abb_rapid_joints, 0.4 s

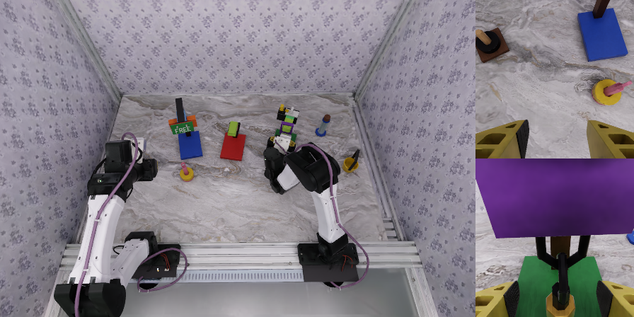R joints 31 125 43 66 50 12, 445 -187 51, 93 -33 -17, -34 -94 1, 56. L joints 0 49 51 -51 0 0, 249 311 199, 64 2 -77, 2 -100 0, 43. Camera -169 -1 957, 50 0 -86, 0 -100 -1
T_ROB_R: MoveAbsJ [31.0,124.8,42.7,66.4,49.9,11.6], vmax, fine, tool0;
T_ROB_R: g_MoveTo 56.1;
T_ROB_L: MoveAbsJ [-0.3,49.3,51.1,-51.4,0.3,0.5], vmax, fine, tool0;
T_ROB_L: g_MoveTo 42.8;

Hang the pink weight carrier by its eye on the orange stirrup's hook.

T_ROB_R: MoveAbsJ [38.2,116.9,34.4,61.4,57.9,16.7], vmax, fine, tool0;
T_ROB_R: g_MoveTo 43.3;
T_ROB_L: g_MoveTo 42.3;
